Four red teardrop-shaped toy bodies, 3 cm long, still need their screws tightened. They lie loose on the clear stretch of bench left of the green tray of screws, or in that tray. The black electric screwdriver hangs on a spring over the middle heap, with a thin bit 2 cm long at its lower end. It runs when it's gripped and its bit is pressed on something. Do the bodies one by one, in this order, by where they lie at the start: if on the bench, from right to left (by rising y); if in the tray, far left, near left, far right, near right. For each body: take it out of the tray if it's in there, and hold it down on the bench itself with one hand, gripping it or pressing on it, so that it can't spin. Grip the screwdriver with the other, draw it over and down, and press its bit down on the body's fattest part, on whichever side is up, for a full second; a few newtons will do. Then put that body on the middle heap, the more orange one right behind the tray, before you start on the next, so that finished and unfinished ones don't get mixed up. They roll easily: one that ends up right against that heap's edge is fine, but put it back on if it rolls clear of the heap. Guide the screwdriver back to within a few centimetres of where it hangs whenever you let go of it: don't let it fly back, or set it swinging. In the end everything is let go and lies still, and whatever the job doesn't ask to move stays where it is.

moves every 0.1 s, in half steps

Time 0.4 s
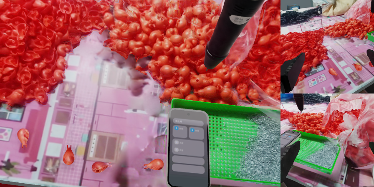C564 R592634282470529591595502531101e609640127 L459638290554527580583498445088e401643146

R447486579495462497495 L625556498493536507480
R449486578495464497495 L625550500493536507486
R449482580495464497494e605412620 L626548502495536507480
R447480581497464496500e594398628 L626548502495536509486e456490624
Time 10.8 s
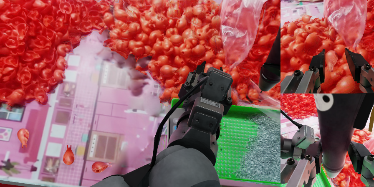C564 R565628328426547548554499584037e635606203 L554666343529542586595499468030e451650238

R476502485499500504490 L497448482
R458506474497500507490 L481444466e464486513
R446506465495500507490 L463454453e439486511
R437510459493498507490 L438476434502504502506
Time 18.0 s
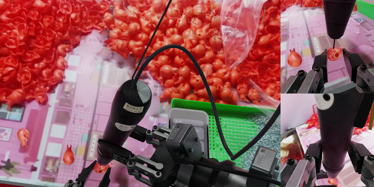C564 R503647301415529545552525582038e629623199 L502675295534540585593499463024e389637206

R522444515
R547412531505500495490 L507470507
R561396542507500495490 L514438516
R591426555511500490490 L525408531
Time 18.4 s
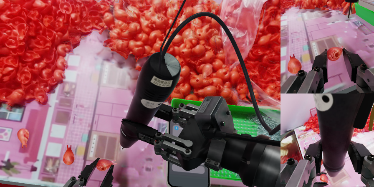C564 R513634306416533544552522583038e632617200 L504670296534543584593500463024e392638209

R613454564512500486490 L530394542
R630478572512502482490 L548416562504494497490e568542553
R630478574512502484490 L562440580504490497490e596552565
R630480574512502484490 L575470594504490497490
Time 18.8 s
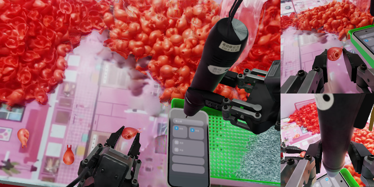C564 R539631319421540546553510584038e635609201 L516657308531542585594499466022e407645220

R630478572512502484490 L576484606504488497490
R612480562510502486490 L578492606500486500480
R593480553508502489490 L578492606500486500500
R547482533505500495490 L578492606500488500500e609478579
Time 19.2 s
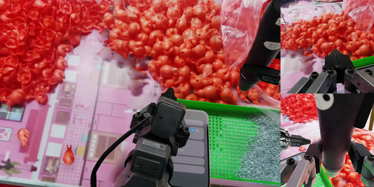C564 R559630329425545548554500584037e635604204 L533657328525542587596498473000e429649233

R500500500500500500490 L500500500500500500500
R500500500 L500500500500500500500
R507496503 L514506510
R509488509 L516490516
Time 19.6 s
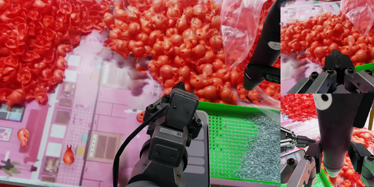C564 R560631329425546547554501584037e634604205 L536658329525543587596498473000e433648237

R501488504 L495492507
R500488502 L497492505
R500490502 L497494505
R498492502 L496496503
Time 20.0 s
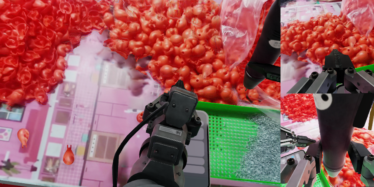C564 R560630330425545548554501584037e634604205 L536658330524543587597498474000e433648237

R500494502 L498496502
hold
hold
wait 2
L484500486500514500514
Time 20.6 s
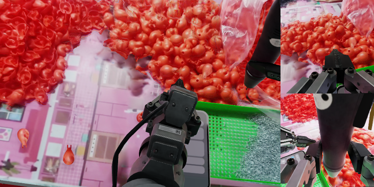C564 R560630330425545548554501584037e634604205 L536657330526543587596498472001e430646237

L468500472502526500512
L450502465502532502523
L455502456502536502516e369434477
L451510459500532502521e381430473
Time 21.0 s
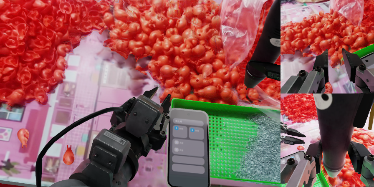C564 R560630330424545548554501584037e634604205 L527657323546542579587498450024e408638232

L454516460500530502514
L461536467500518500510
L464554473500506502500
L486546476
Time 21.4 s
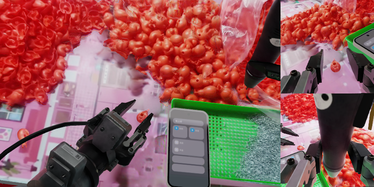C564 R560630330424545548554501584037e634604205 L519664317554541574581499441036e395631226

L496522488
L502502498
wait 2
L509526505
L516548512
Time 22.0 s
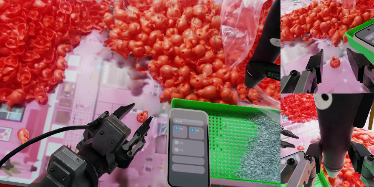C564 R560630330424545548554501584037e634604205 L520667318554541574581500441036e396631225

L514556510
L509548509
L505528505500500500463
L502512500498500500463
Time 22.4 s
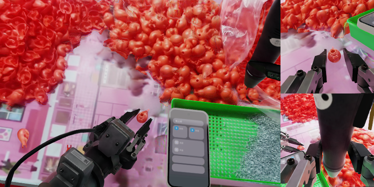C564 R560630330424545548554501584037e634604205 L521674319554541573581499441022e398634226

L500502498498500500474
L502502498500500500481
L502502498500500500481
L502502498500500500481
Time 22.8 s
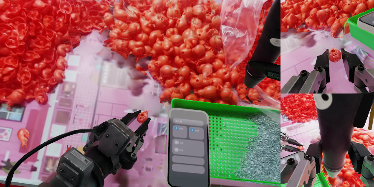C564 R560630330424545548554501584037e634604205 L521674319554541573581499441019e398634226

hold
hold
L500502500
L500504500
L500504500
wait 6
R499494494502502498490 L505472503498490500490
R501490490 L507440509498480500490
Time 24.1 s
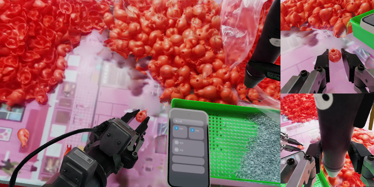C564 R560629329425545548554500584037e634604204 L521673320549543576584499446019e402636227

R501490492 L529412520502474498490
R502498498 L541402534504468497490
L573434556503470495490
L593464579501472496490
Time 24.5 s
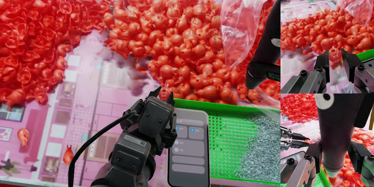C564 R560628329425545549554500584038e635603203 L532660328532543585594499465019e422643236

L583494585500472500490
L574502580500474500490
L546522554500484500490
L525536533502494500490
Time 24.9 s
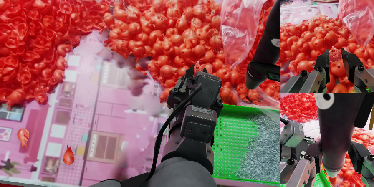C564 R560629329425545549554500584038e635603203 L546663340520542588598498478019e446645243

L503526518500496502514e506490511
L501506506500498500514e500488512
L501488504502500500512
L497492505
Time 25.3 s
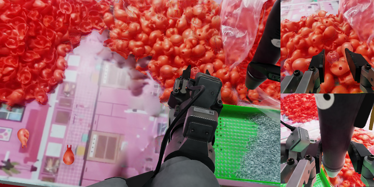C564 R560629329425545549554500584038e635603203 L546666341519543588598499479031e447644244

L497492505
L496494503
L496494503
L498496502
hold
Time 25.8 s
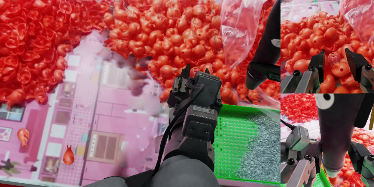C564 R560629329425545549554499584038e635604203 L546665342519543588598499479032e446644244

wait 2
R485500492 L497474490
R470502486499500504490 L495450481
R448504475495498509490 L477446465
R435508469495498509490 L457460452
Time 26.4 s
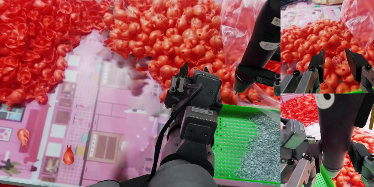C564 R553628326424543549555502583038e635605202 L542657337518542589598500480032e442644244

R426510464495498509490 L428486436e416504476
R422510463495498509490 L416500423e399506460
R421508461493498509490 L409506420502502500500
R421508461493498509490 L413506418
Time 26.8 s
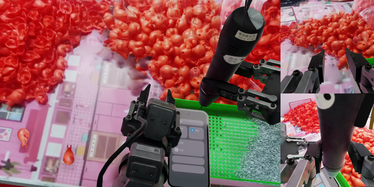C564 R539630320422539548555509583038e635608200 L523656323518542589598500480032e423644235

R419508461496498511490 L409504418
R418510462496498511490 L409504418
R419510461496496511490 L407504421e400490412
R419508461496496511490 L407504421502502498500e401482401
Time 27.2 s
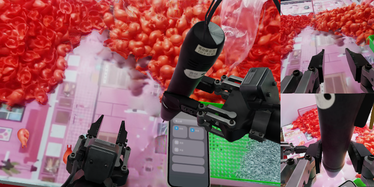C564 R525631314419535548555515582038e633613200 L503657308519541589598499480032e402641221

R419508459495496509490 L416518425500502498505
R421506459495496509490 L423528432498500500505
R436506467495496509490 L442540448
R447506471497498507490 L460550459
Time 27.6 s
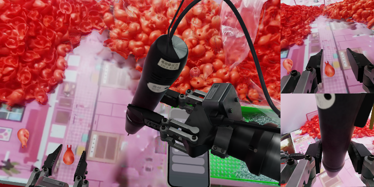C564 R513632309417531547554520582038e631617201 L490661297519540590598499480036e387634208

R469504480 L480536477
R484502488e501494504 L494518489e495500482
R493502493e501492506 L502504498e500504488
R495502493 L502504498
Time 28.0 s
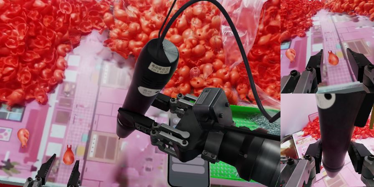C564 R510632308417530547554521582038e631617202 L487665294519541589598499480036e385632204

R493502493
R493502493
R495502495
R495502495
R495502495
R495502497
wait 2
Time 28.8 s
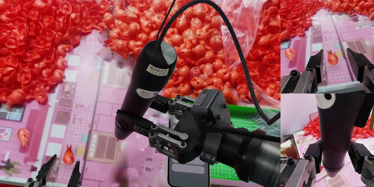C564 R509632307417530546553521582038e631618202 L487666294519541589598499480036e385633204

hold
hold
R475506498499500504490 L504520512
R451512497499500506490 L505542523
R432522494499500508490 L503550522
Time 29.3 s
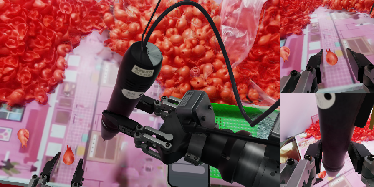C564 R502633307416528546552523582038e628620204 L488670297519541589598499479036e386634204

R428526492499500508490 L500542516
R444532492499500506490 L499524508500500500463
R467534493 L498508502500500500463
R486538498 L500502500500500500475
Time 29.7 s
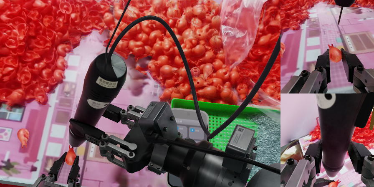C564 R492638305414524545551525583038e623626208 L489674299519541589598499479018e387635204

R492538499 L500500498500500500483
R496532501 L500502498500500500483
R498526500 L500504498500500500483
R502518502
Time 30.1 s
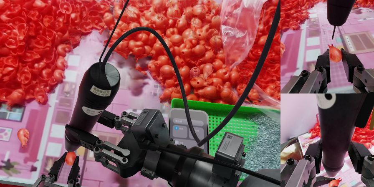C564 R490642304414524545551525583038e622628207 L489674299519541589598499479018e387635204

R504512501
R505508503
R505508503
R505508503
R505508503
R505506503
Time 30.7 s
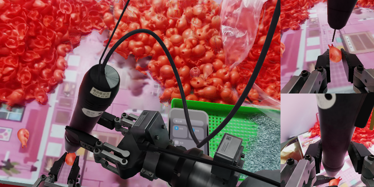C564 R490643304414524545551525582038e622628207 L489674299519540589598499479018e387635204

R503504504
R502502502
hold
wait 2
R504510497
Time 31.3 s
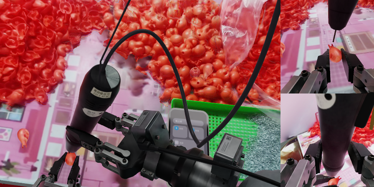C564 R491644304415524546551525582038e622628207 L489674299519540589598499479018e387635204

R507520495
R505524495
R502520498
R497516496
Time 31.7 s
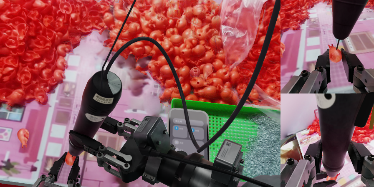C564 R492648304415524546552525582038e622629206 L489674299519540589598499479018e387635204

R497518496
R495512497
R497512496
R497512496
R497512496
R497512496
R497512494
R497512494
R497512494
R497512494
R497512494
R497512494
R497512494
R497512494
R497512494
R497512494
R508484501
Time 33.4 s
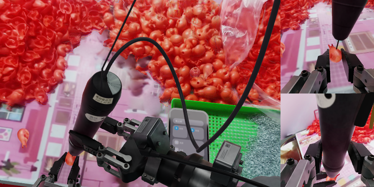C564 R492648304415524546552525582038e623628206 L489674299519540589598499479018e387635205

R521458507
R541424520501500496490 L507474507
R550404527505498495490 L514448516
R574422538509498493490 L531420532
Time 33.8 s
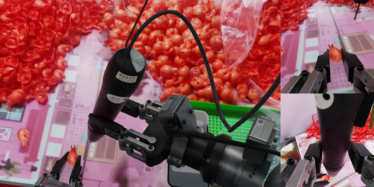C564 R501636308415527545552524582038e627622206 L490672299519544588598500479018e390637207

R592448545508500489490 L541402546506500497490
R609474555508502485490 L558420562505500495490
R615478556510500484490 L570442577505498495490e581550557
R620482557510500484490 L576466588e596548563
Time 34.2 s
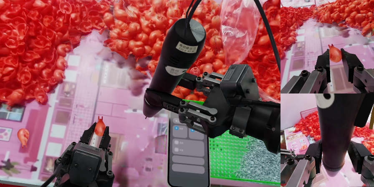C564 R523632317418534546553514584038e631613204 L503662311520544588598499479018e402644218

R618482557508502485490e510474501 L580476591
R615484556508502485490e505478505 L580480593
R615480556510502484490 L584482593
R598480550508502489490 L582484593
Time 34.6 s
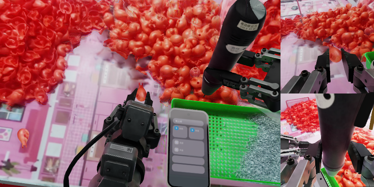C564 R545630327422541548554504584038e633608205 L521661328520543588598498479018e422648231

R579482543507502491490 L580484593
R544488526503502495490 L571488585502498502490
R516490512 L561494574e567470555
R500492502 L538508551e538474537
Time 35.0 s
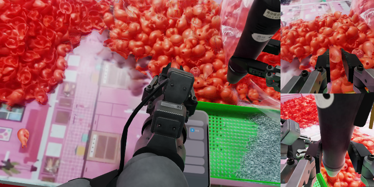C564 R553629331424542549555501584038e633606206 L536663342519544588598499479018e437646241

R498490502 L521518533
R498492502 L509510517502500500514
R498492500 L503490510504500497514
R500494500 L499482508504500497512
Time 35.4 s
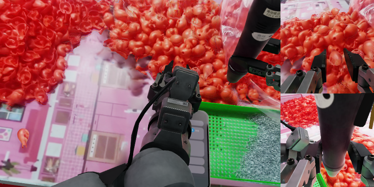C564 R553629331424542549555501584038e633606206 L538667344519543588598499479028e440645242

R500496500 L497484507
L497484507
L499484506
L499486506
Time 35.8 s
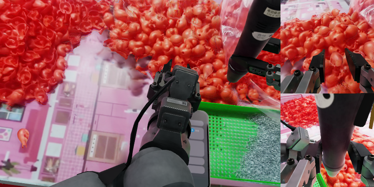C564 R553629331424542549555501584038e633606206 L537666344519543588598499479030e439645242

L499488504
L500492502
hold
hold
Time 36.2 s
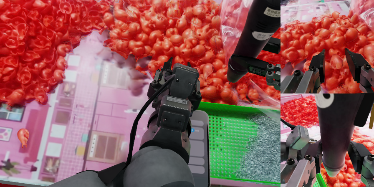C564 R553629331424542549555501584038e633606206 L537665345520542588598499479030e439644242

hold
L497474490
L493448481
R477500495500500502490 L466448465500496498500
R452502493499500506490 L441462454502494498500
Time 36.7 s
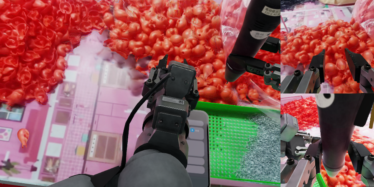C564 R550628331423541550555501583038e633607206 L532656340517542589598499482030e435644241

R421508485498498510490 L413490442500492500500e427506468
R402512480498498512490 L398504436500488500500e417508456
R394514477496498513490 L393506435500488500500
R393514475496498513490 L395508433500490500500
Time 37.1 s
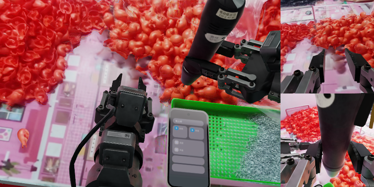C564 R532629329420534550555507583038e629613209 L510656329509541591600500490030e419645232

R393514475496498513490 L389506435500488498505
R393514475496498513490 L389508433500488498505e423508416
R393512475496498515490 L391506433500488500500e428506408
R393514473498498514490e460554516 L389510433498488500500
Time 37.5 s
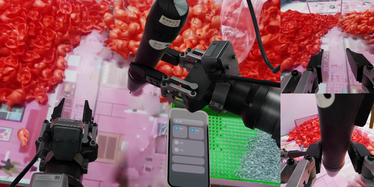C564 R511630325417526549554514583038e623620212 L487657316500541591600499500035e403645216

R395514473496498513490 L396516439500490498500
R395512475496498513490 L403524444500490500500e428470412
R412510479498498510490 L429544454e450480420
R431512482497498508490 L448556465
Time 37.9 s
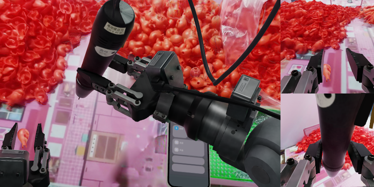C564 R493631322415520549552519583038e616629216 L469662307496540592600499505035e390639202

R462512487 L473538480
R484510490 L491516491
R495510493
R497510492
R497510492
R495510493
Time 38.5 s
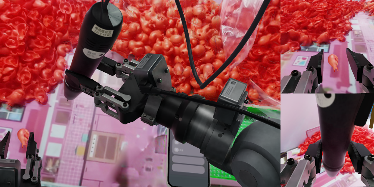C564 R490631322415518549552520583038e614630216 L467665305495541591600499506035e387637199

R495508495
R497508496
R498504498
hold
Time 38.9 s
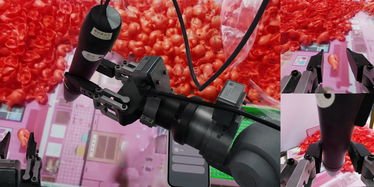C564 R489632321415519548552521583038e613631216 L467665305495541591600499506035e387638199

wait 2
R478508489498500502490 L500522512
R454514478497500507490 L500544524
R437522471497500508490 L495552521
R435524469497500508490 L496544515
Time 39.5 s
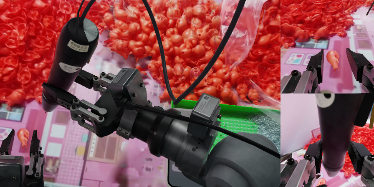C564 R480635317414516548550524583038e610635216 L467672309496540591600499505035e388639199

R452528479 L497524508500500500465
R470530486 L498510502498500500465
R483532494 L498502500500500500476e505508493
R488534498e483522492 L498502500500500500483e505508491
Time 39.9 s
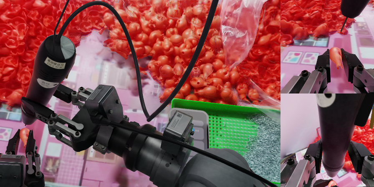C564 R473641314413515548550525583038e606639216 L467674309496540591600499505018e389640198

R494530501e487518492 L500504500500498500483
R496522503 L500504500500498500483
R501510504
R500508502
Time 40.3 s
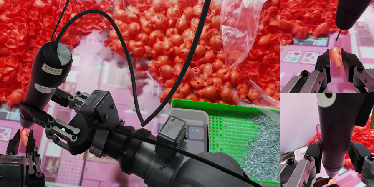C564 R472644313413515548550525583038e604641215 L467674309495540591600499505018e390641198

R502506502
R502506502
R503504504
R503504504
R502504502
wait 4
R501510496498500500490
R501518492
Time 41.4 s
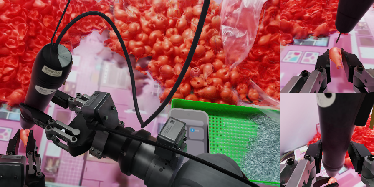C564 R472645313413515548550526583038e604641215 L467674309495540591600499506018e390641197

R499522492
R499520494
R497518496
R496516499
